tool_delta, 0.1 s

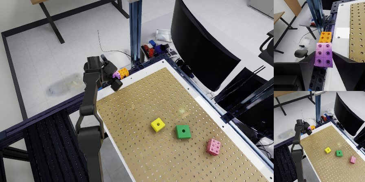R -140 699 526, 32 70 64, 71 26 -65, 40. Camera 754, 0 86 51, 100 0 0

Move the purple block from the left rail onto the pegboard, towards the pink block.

R508503489501500500460
